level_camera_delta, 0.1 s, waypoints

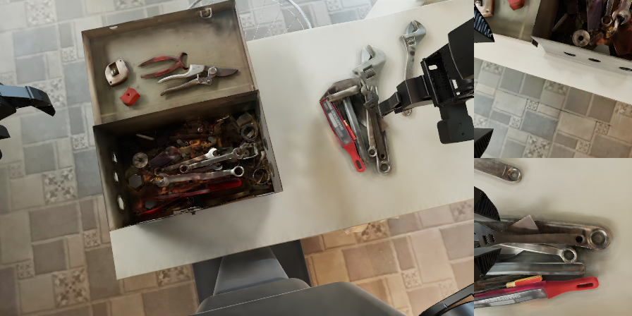R 394 672 222, 0 100 0, -98 0 -20, 31. L -430 552 153, 0 100 1, -88 0 -47, 93. Camera 772, 0 99 14, 100 0 0

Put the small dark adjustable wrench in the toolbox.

R499510499500500500499 L500500500500500500501
